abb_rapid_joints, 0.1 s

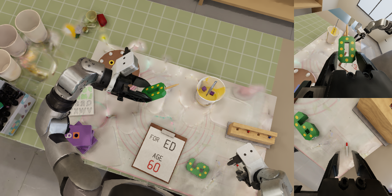R joints 4 -90 -2 -28 52 60 36, 180 -253 37, 14 18 -97, 72 -69 -3, 30. L joints -55 59 -11 -1 -62 72 -58, 280 73 180, 8 -91 -41, -85 -28 45, 42. Camera 78 9 924, 24 8 -97, 31 -95 0
T_ROB_R: MoveAbsJ [4.2,-90.3,-1.9,-28.0,51.7,59.5,35.9], vmax, fine, tool0;
T_ROB_R: g_MoveTo 29.5;
T_ROB_L: MoveAbsJ [-55.5,59.2,-10.6,-1.3,-61.5,71.8,-57.5], vmax, fine, tool0;
T_ROB_L: g_MoveTo 41.8;

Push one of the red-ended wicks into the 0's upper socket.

T_ROB_R: MoveAbsJ [11.3,-91.0,-9.6,-27.7,51.2,56.8,36.9], vmax, fine, tool0;
T_ROB_R: g_MoveTo 31.1;
T_ROB_L: g_MoveTo 0.0;
